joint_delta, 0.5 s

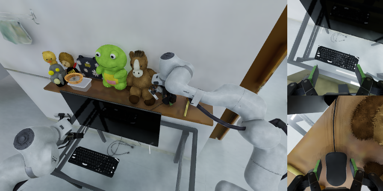R joints 147 -43 -87 -80 -49 78 -66, 559 -129 436, 4 -9 -100, 88 48 0, 72. L joints 4 -64 5 -159 0 126 10, 353 431 420, 51 -1 -86, -3 -100 0, 88. Camera -76 39 1141, 70 -2 -71, -6 -100 -3

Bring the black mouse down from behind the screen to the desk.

R487486510481505512519501
